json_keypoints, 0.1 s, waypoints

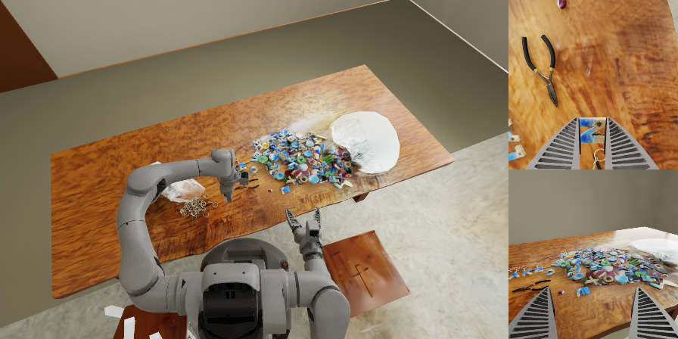R 358 -263 175, 93 -1 -37, -2 -100 -3, 119. L 489 49 50, 0 0 -100, -100 0 0, 38. Camera -112 -49 1252, 53 -2 -85, -3 -100 0
{"right": {"points": [246.4, -261.9, 219.2, 359.3, -193.2, 177.1, 356.8, -332.2, 173.4]}, "left": {"points": [489.1, 49.1, 170.4, 460.0, 49.1, 50.4, 517.6, 49.0, 50.3]}}

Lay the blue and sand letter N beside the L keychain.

{"left": {"points": [532.4, 94.3, 176.1, 508.6, 93.6, 56.2, 556.0, 92.0, 56.1]}}
